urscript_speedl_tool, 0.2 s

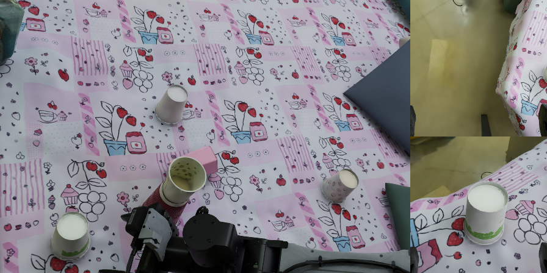R 92 711 243, -83 51 22, 24 -3 97, 97. L -169 525 122, -25 89 39, 83 0 56, 98. Camera 846, 27 79 55, 94 -33 0

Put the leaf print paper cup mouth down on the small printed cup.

speedl(in_tool([-0.021, 0.014, 0.028, -0.06, 0.13, 0.07]), a=5) # right
rq_move(1) # right
speedl(in_tool([0.000, 0.000, 0.000, 0.00, 0.00, 0.00]), a=5) # left
rq_move(0) # left
